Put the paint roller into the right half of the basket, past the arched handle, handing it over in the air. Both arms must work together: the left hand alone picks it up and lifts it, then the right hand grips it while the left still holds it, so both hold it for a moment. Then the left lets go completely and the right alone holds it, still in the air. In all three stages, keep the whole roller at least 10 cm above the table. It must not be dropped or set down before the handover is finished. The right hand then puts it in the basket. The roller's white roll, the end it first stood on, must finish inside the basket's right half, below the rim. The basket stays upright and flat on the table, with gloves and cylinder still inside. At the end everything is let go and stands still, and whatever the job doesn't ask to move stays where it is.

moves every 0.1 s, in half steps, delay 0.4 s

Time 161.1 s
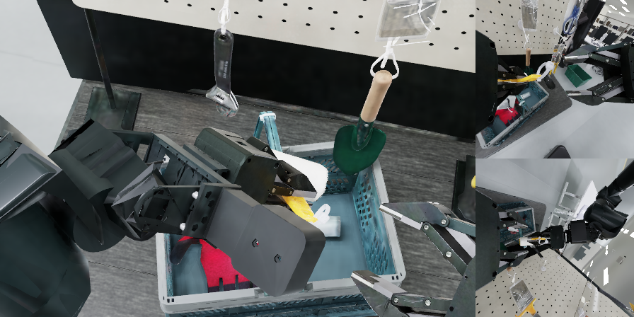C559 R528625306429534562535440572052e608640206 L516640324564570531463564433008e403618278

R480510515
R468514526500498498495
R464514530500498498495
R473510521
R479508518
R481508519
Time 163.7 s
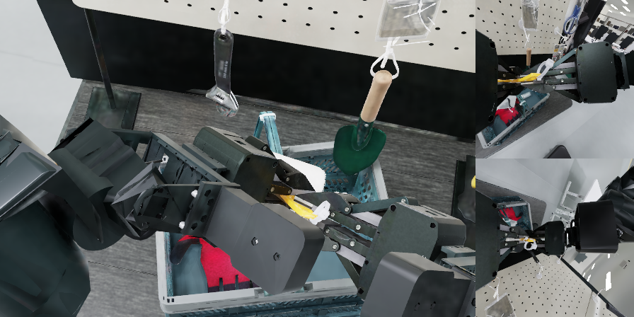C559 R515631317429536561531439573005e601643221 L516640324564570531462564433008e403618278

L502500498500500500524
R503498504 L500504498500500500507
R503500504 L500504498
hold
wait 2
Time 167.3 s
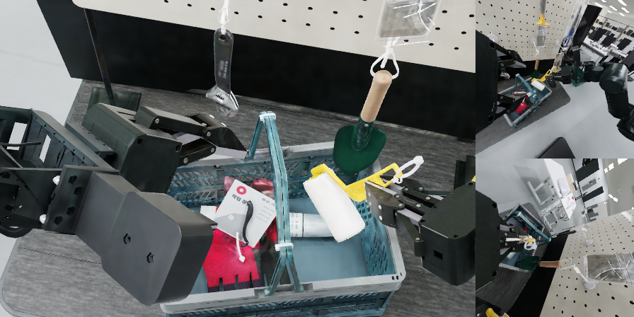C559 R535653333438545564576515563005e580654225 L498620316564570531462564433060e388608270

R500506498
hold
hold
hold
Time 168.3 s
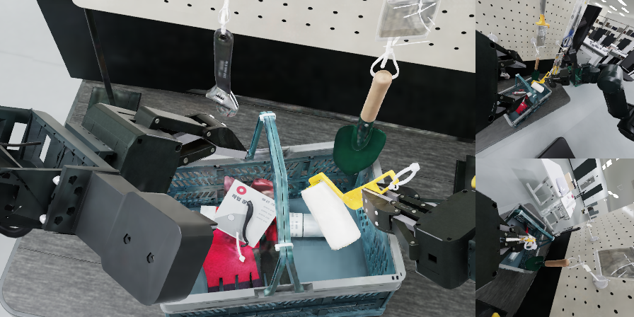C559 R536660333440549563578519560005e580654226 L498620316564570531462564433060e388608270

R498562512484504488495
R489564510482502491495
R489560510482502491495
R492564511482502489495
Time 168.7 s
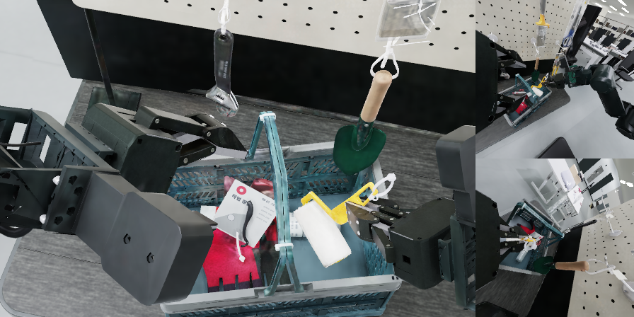C559 R534670335445559559581520556005e579653230 L498620316564570531462564433060e388608270

R489560510484502488495
R495534505491502493495
R497528505495500497495e510488513
R499532506495502495495e514488514
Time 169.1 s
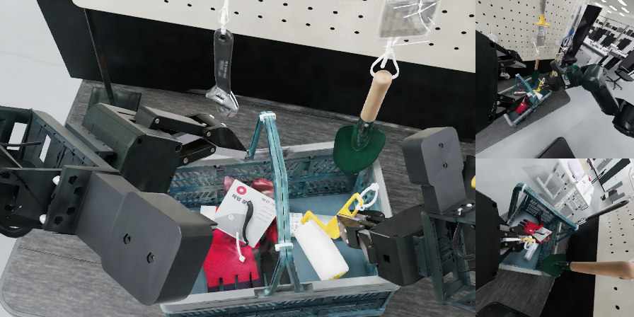C559 R532684337450570551583522551005e577651234 L498620316564570531462564433060e388608270

R505534503493502493495
R499524504
R497520505498500498495
R498514502
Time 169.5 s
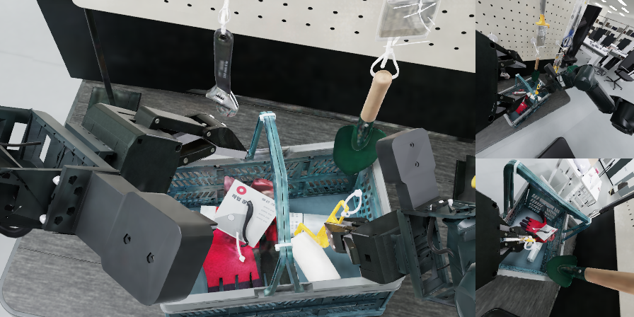C559 R531692338453575547585522549005e576649238 L498620316564570531462564433060e388608270

R498510502
R498512502500500498495e513490508
R498516500e514488510
R507516503497500496495
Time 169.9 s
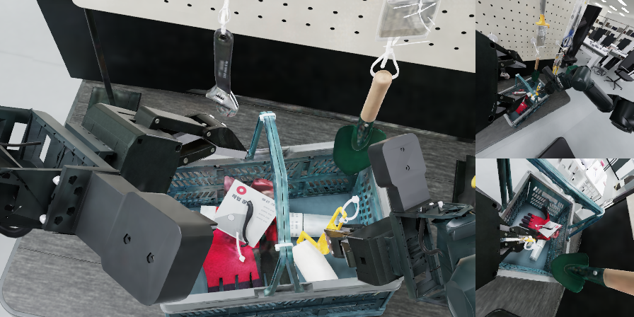C559 R531696339455577545585522548005e576648240 L498620316564570531462564433060e388608270

R502512502
R500504502
hold
hold
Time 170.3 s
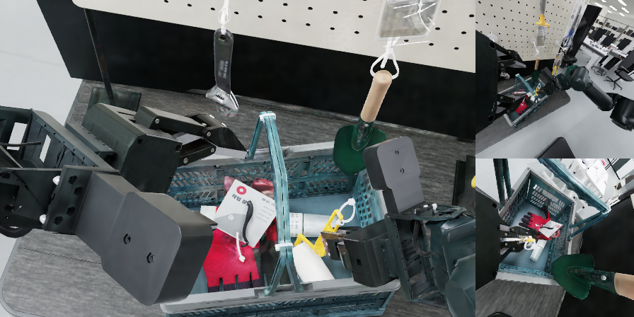C559 R531699339455577545585522548005e577647240 L498620316564570531462564433060e388608270

hold
R498500500500498500525
R500500500500500500525
R502500502500500498519
R502500500500500500505
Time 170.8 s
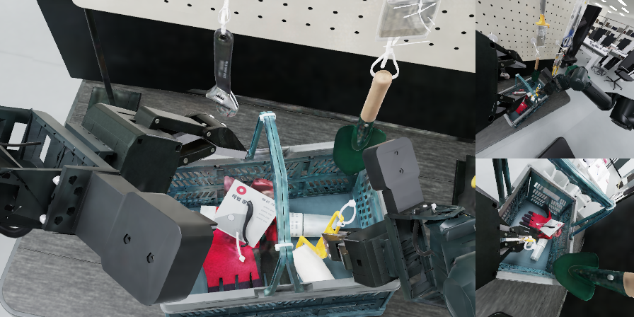C559 R531699339455578544585522548005e577647241 L498620316564570531462564433060e388608270

hold
hold
hold
R509488490503500504500
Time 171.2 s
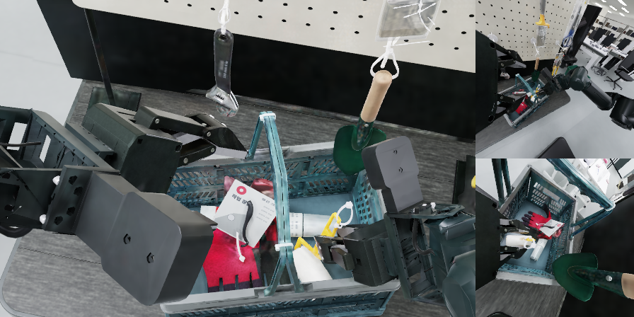C559 R531699339455578544585522548029e578647240 L498620316564570531462564433060e388608270

R516474485507500507500
R528454475512500512500
R533436466517500517500
R537424468522502521514
R533418468524500524514
R530426471522500523520
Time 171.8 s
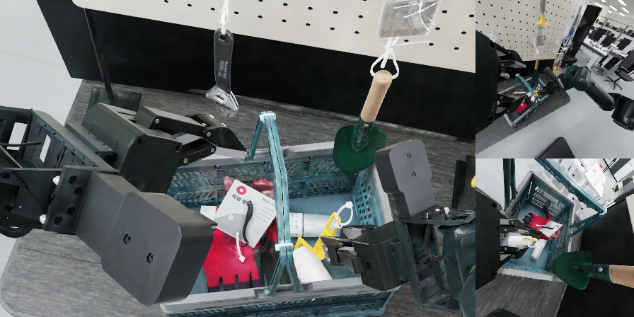C559 R533693336451573548583524550029e582648235 L498620316564570531462564433060e388608270

R528436475519502519514
R517452483514502514513
R514468488510500511507
R505484493505500505500
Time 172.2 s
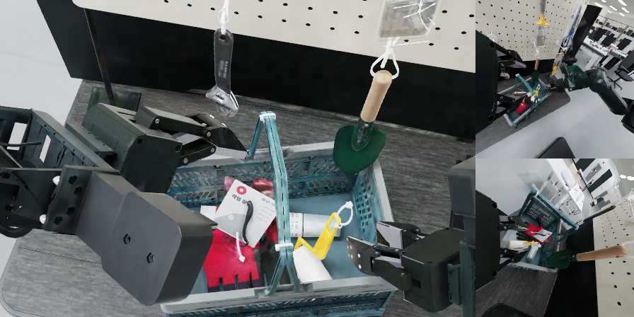C559 R540677330440555558579529554046e589650222 L498620316564570531462564433060e388608270

R504498497
hold
hold
hold
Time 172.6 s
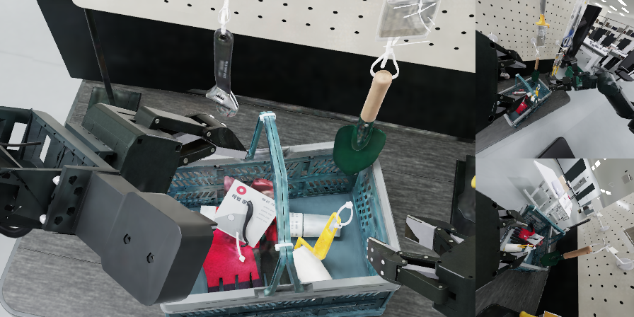C559 R543670328436545562577531556059e592651215 L498620316564570531462564433060e388608270

hold
hold
hold
hold
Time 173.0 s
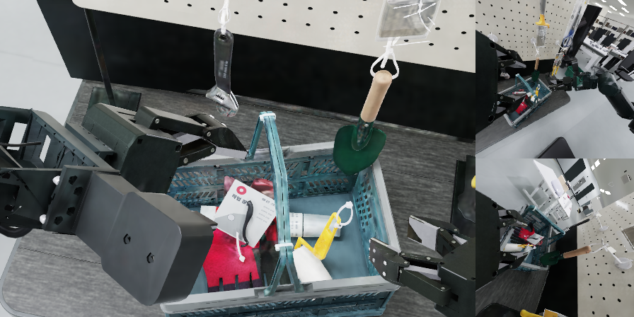C559 R543670328437545563577531556059e592651214 L498620316564570531462564433060e388608270

hold
hold
hold
hold
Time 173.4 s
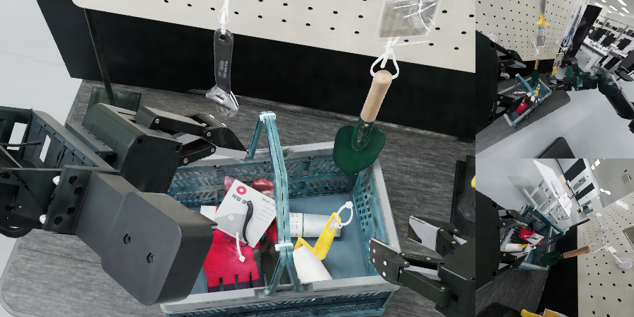C559 R543670328437545563577531556059e592651214 L498620316564570531462564433060e388608270

hold
hold
hold
hold
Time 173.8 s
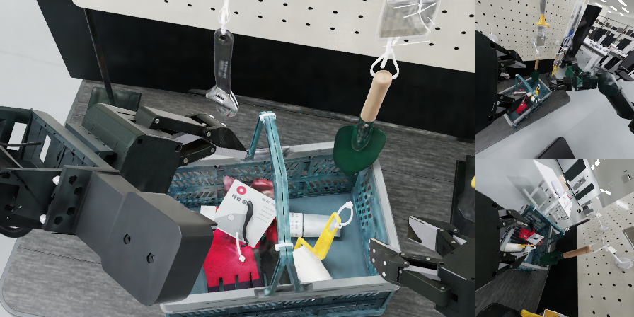C559 R543670328437545563577531556059e592651214 L498620316564570531462564433060e388608270

done
